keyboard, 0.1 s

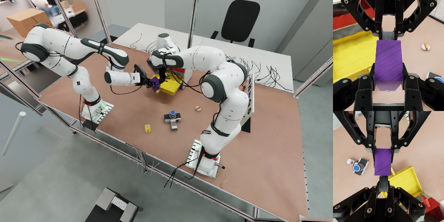R -34 756 863, -5 100 4, -55 -6 83, 27. L -104 739 814, 69 54 48, 56 3 -83, 37. Camera 1069, 0 81 59, 100 0 0

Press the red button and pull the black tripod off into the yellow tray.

R> d1 w1 x27 L> x37
